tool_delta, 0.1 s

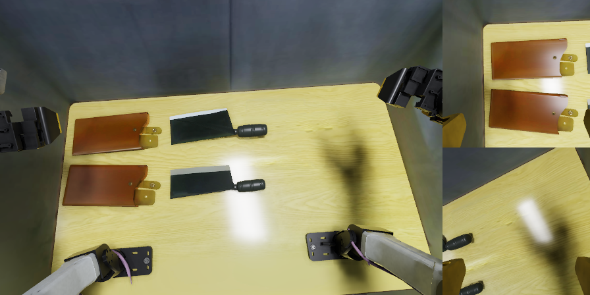R 351 403 209, -4 89 45, 94 19 -29, 87. L -355 398 158, -4 89 46, 100 0 10, 91. Camera 697, 0 96 28, 100 0 0

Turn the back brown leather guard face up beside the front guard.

R496504493499501500501 L500500500500500500501
